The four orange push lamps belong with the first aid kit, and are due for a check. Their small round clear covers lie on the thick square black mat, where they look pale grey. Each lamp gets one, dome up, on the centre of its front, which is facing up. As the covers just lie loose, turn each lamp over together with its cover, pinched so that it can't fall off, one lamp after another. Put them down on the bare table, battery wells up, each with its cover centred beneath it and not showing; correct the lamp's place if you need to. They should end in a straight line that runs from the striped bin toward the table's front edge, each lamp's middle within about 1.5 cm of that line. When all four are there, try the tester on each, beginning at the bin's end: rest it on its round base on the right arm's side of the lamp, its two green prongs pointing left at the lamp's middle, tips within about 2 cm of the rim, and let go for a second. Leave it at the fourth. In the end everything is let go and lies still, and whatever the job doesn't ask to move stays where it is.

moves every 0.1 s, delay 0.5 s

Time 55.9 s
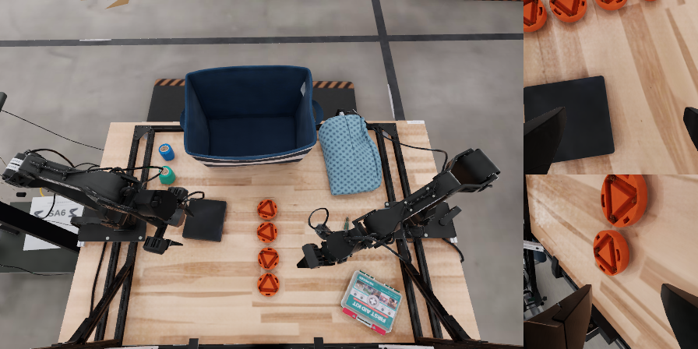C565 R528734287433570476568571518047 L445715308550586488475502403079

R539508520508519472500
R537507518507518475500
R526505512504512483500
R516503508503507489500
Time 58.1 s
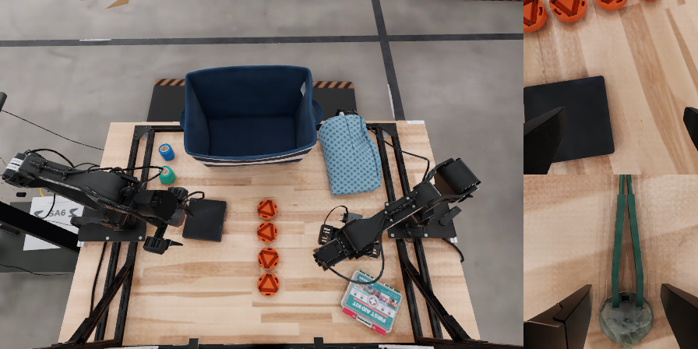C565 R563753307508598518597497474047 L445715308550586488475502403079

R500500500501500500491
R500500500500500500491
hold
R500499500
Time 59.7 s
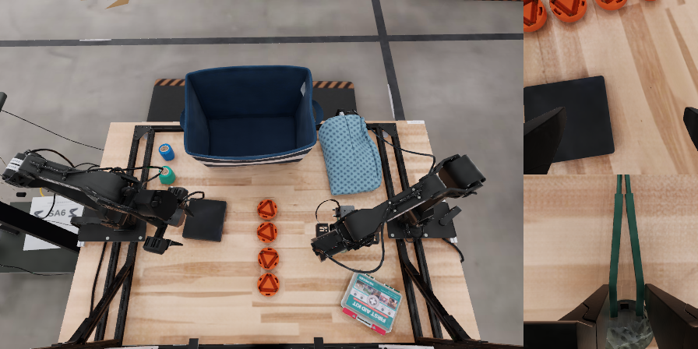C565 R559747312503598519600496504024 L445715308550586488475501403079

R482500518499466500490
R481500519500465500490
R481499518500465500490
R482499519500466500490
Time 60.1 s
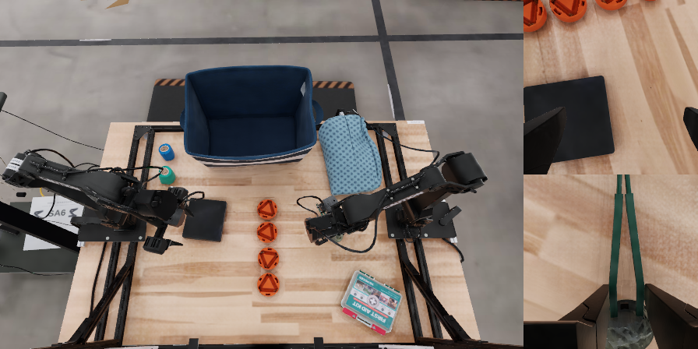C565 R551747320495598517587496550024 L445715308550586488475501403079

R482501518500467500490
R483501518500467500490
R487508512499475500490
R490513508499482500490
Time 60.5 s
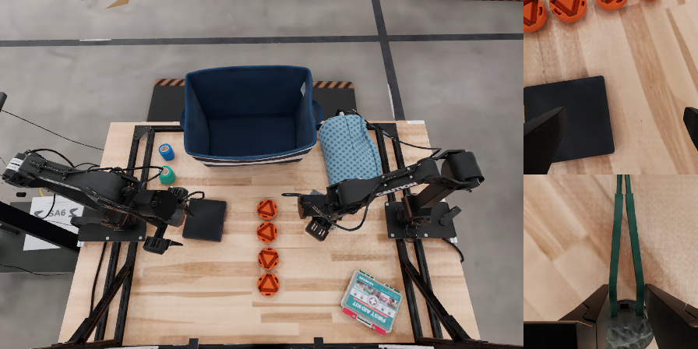C565 R544747327489599510554498584024 L445715308550586488475501403079

R496518504500492500490
R499519502
R500514500500500500525
R500508499500500500525
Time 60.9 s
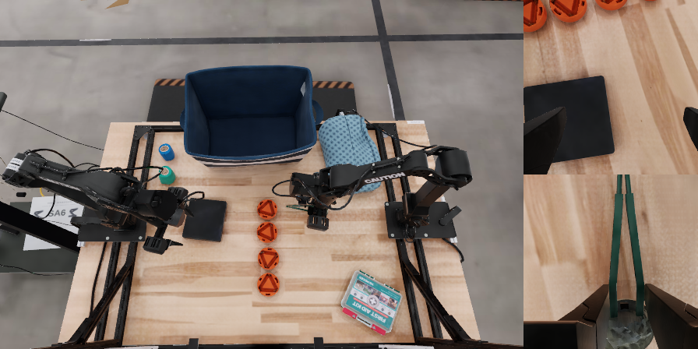C565 R538748334486599502512499599024 L445715308550586488475501403079

R500503500500500500518
hold
hold
hold
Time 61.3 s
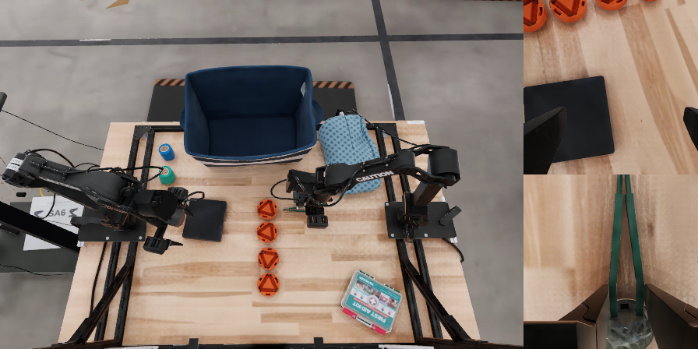C565 R536754336486599500501500600026 L445715308550586488475501403079

hold
hold
hold
hold
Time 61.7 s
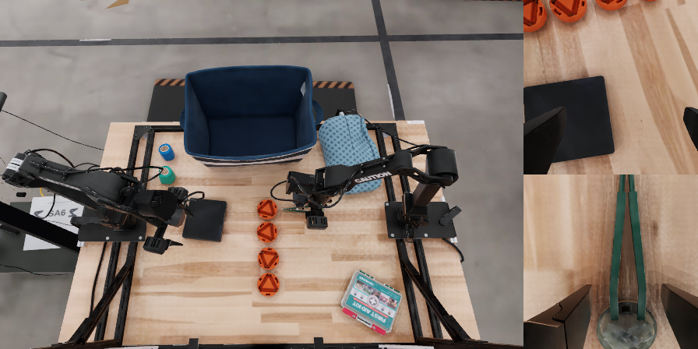C565 R536756336486599500501500600047 L445715308550586488475501403079

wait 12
R500499500500500500467
R500500500500500500467
R500500500500500500478
R500500500500500500491
R500500500500500500491
R500500500500500500491
R500499500
R500498500
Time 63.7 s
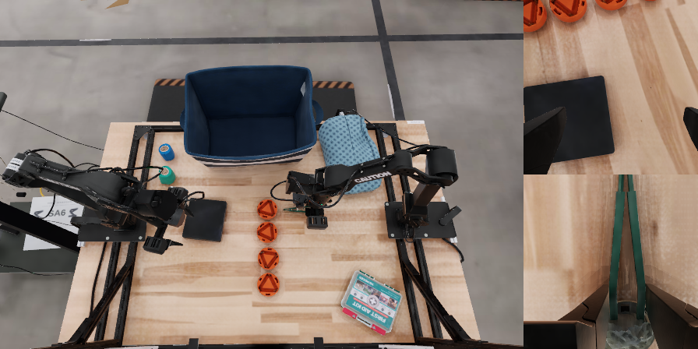C565 R536756336486599500501500600024 L445715308550586488475501403079

R499494494
R500492487
R499493473
R499495462
R499500460
R499504464
R500507477
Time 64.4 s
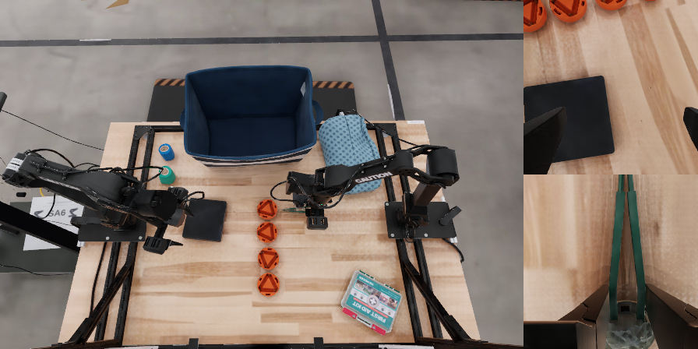C565 R536754334486599500501500600024 L445715308550586488475501403079

R500508488
R500505497500500500525
R500502499500500500525
R500501500500500500518
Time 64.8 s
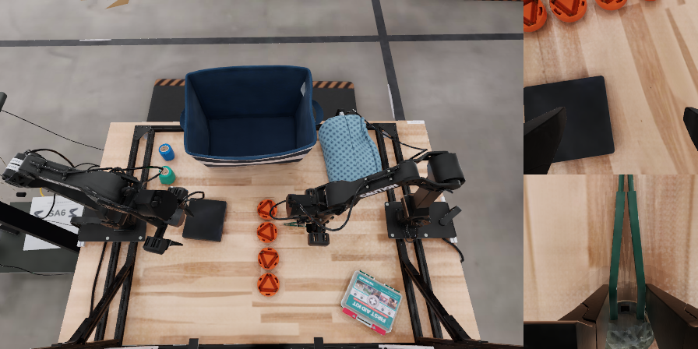C565 R536753321486599500501500600024 L445715308550586488475501403079

hold
hold
hold
hold
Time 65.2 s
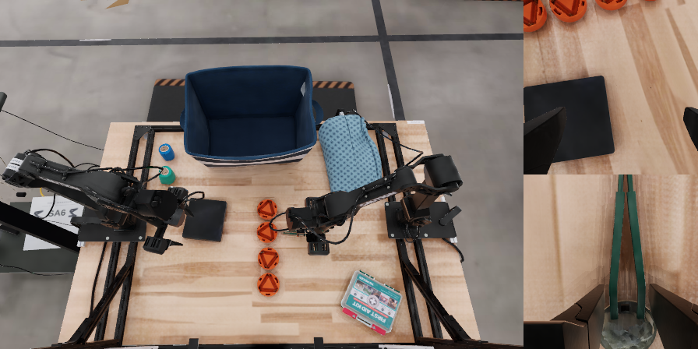C565 R536756316486599501501500600037 L445715308550586488475501403079

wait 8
R500499500500500500466
R500500500500500500466
R500500499500500500478
R500500500500500500491
R500499500499500500491
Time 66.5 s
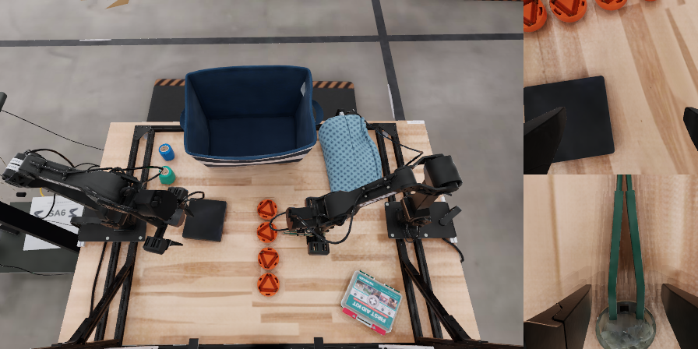C565 R536756316486599501501499600047 L445715308550586488475501403079

R500500500500500500491
R500499499
R499498500
R500495494
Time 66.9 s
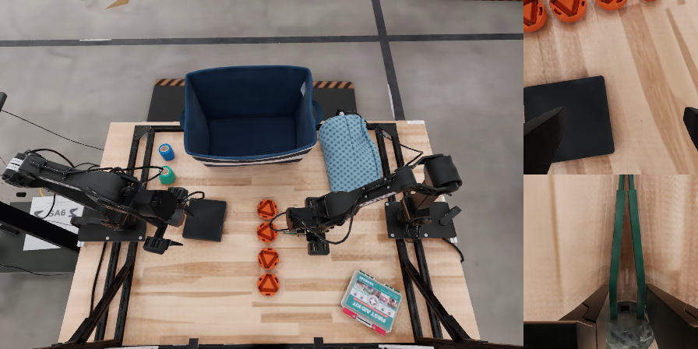C565 R536756316486599501501499600024 L445715308550586488475501403079

R500491487
R500492473
R501495462
R501500459
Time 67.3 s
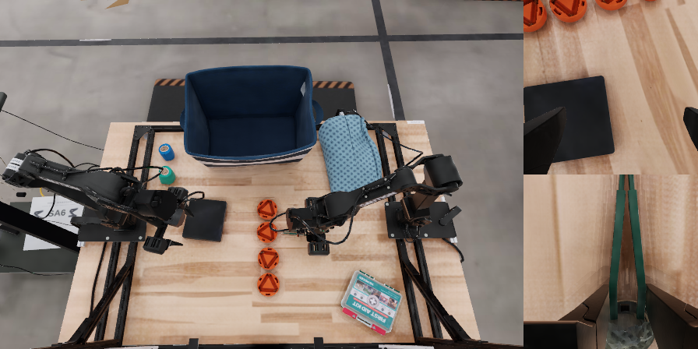C565 R536756316486599501500499600024 L445715308550586488475501403079

R501503461
R500506474
R500508485
R500506495500501500525
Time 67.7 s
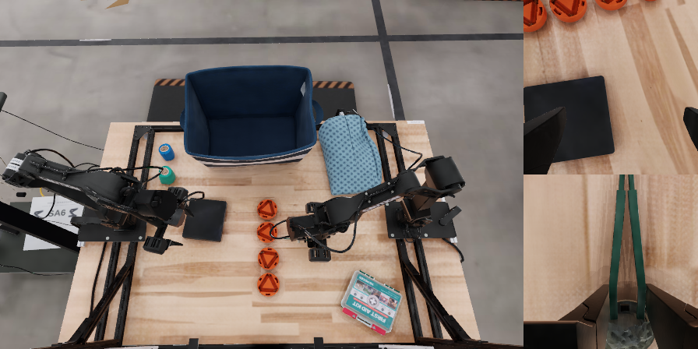C565 R536753309486599501500499600024 L445715308550586488475501403079

R500503498500500500525
R501501501500500500518
hold
hold
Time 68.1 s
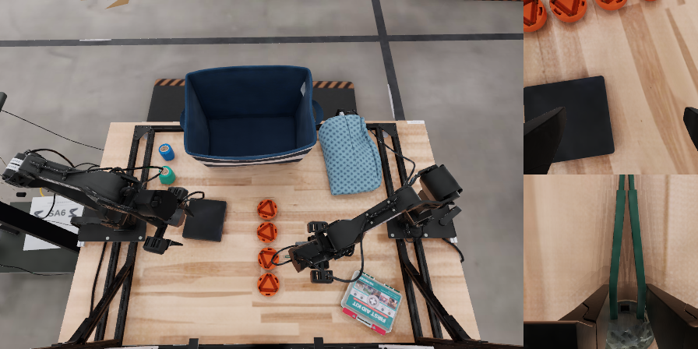C565 R536755296486599501501499600024 L445715308550586488475501403079

hold
hold
hold
hold
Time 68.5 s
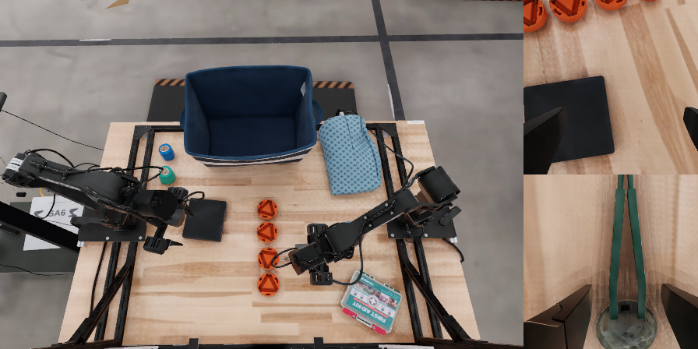C565 R536756295486599502501499600047 L445715308550586488475501403079

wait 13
R500500500500500500467
R499500500500500500467
R500500500500500500478
R500500499500500500491
R500500500500500500491
R500500500500500500491
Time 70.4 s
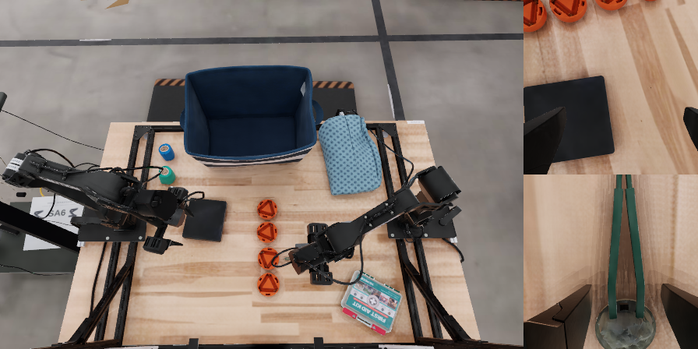C565 R536756295486599502501499600041 L445715308550586488475501403079

R500499500
R499498499
R499495494
R500492487
R500493473
R500496462
R499500460
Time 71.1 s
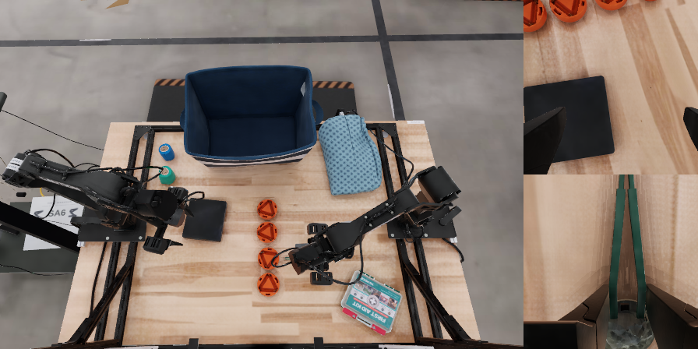C565 R536756295486599501501499600024 L445715308550586488475501403079

R500504464
R499507478
R500508489
R500506497500501500525
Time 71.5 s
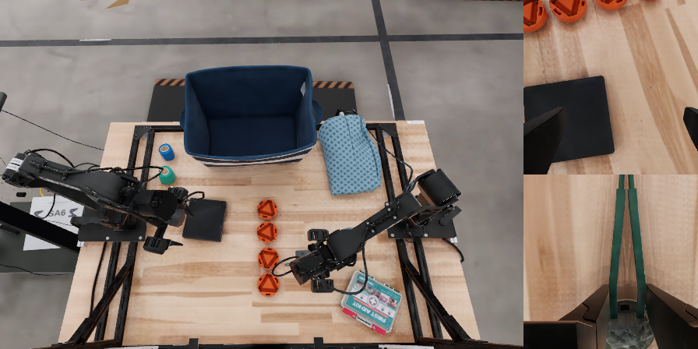C565 R536753288486599502500498600024 L445715308550586488475501403079

R499502498500500500525
R499500500500500500518
R499500501
hold
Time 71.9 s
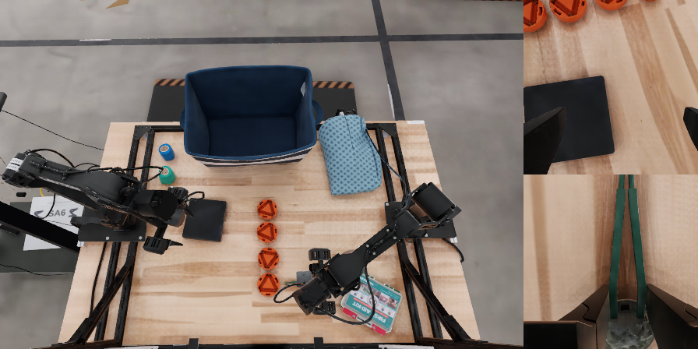C565 R536755276486599502501498600024 L445715308550586488475501403079

hold
hold
hold
hold
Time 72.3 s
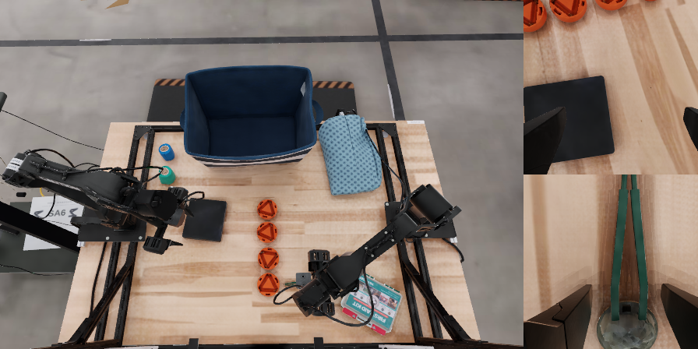C565 R535756276486599502501498600047 L445715308550586488475501403079

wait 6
R500494500
R500488500
R501475501
R502466501
R507458508
R512455513
R513461514
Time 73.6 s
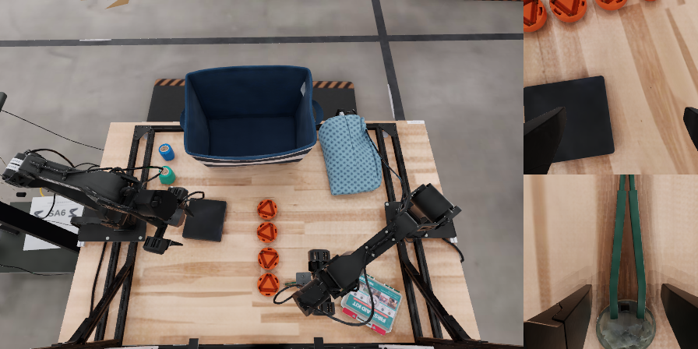C565 R535755276485599502501498600047 L445715308550586488475501403079

R512468513
R508483508
R503492504
hold
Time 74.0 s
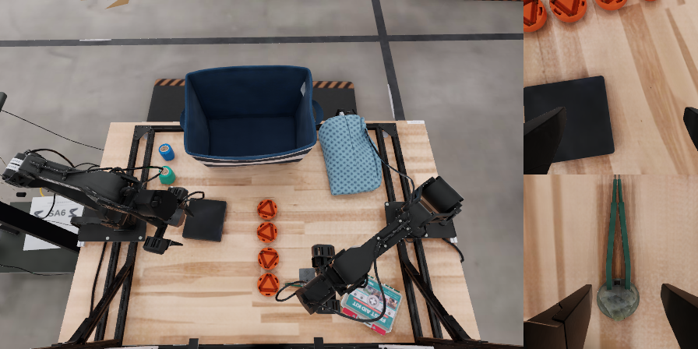C565 R537741277485599502501498600047 L445715308550586488475501403079

hold
hold
hold
hold
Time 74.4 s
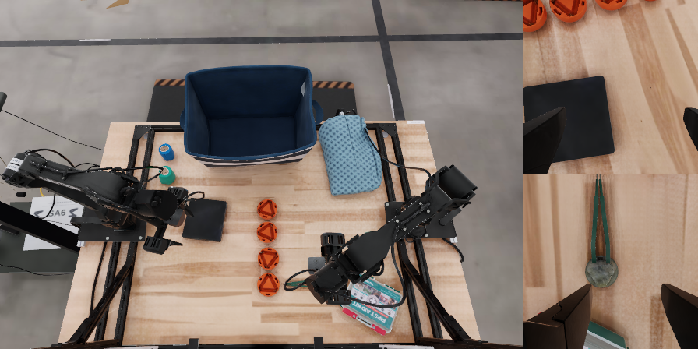C565 R541730281485599502501498600047 L445715308550586488475501403079

hold
hold
hold
hold
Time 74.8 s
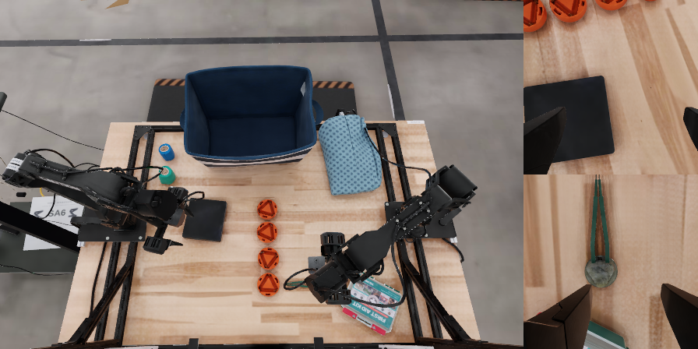C565 R541730282485599502501498600047 L445715308550586488475501403079

hold
hold
hold
hold
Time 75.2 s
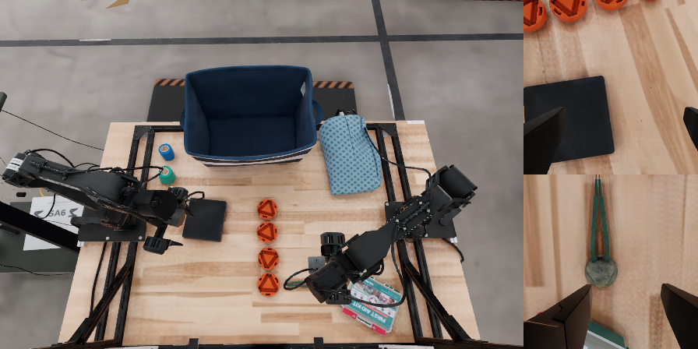C565 R541730282485599502501498600047 L445715308550586488475501403079

hold
hold
hold
hold
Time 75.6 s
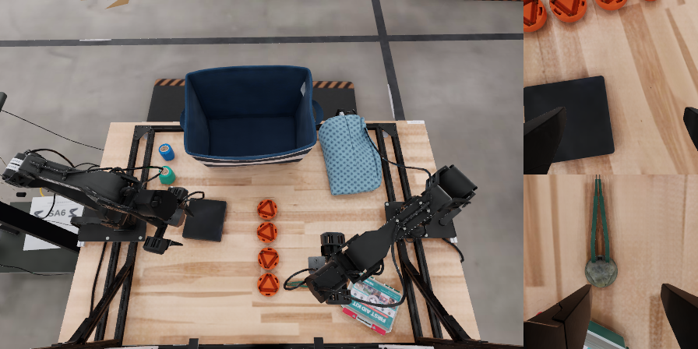C565 R541730282485599502501498600047 L445715308550586488475501403079

done
